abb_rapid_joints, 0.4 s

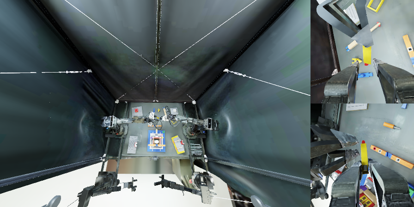R joints -15 -16 30 4 26 60, 100 -51 235, 16 74 -65, 29 -67 -68, 9. L joints 7 -1 13 24 35 15, 113 -10 230, 31 -65 -70, -82 19 -54, 23. Camera -180 15 1234, 43 -1 -90, 1 -100 1
T_ROB_R: MoveAbsJ [-15.4,-16.2,30.2,3.8,26.0,59.8], vmax, fine, tool0;
T_ROB_R: g_MoveTo 9.0;
T_ROB_L: MoveAbsJ [6.8,-1.0,12.6,24.1,35.2,15.1], vmax, fine, tool0;
T_ROB_L: g_MoveTo 22.5;

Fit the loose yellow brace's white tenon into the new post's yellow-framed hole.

T_ROB_R: MoveAbsJ [-20.0,-18.3,34.3,3.0,12.1,53.1], vmax, fine, tool0;
T_ROB_R: g_MoveTo 0.0;
T_ROB_L: MoveAbsJ [5.2,-6.5,14.2,23.1,37.1,15.2], vmax, fine, tool0;
T_ROB_L: g_MoveTo 24.7;
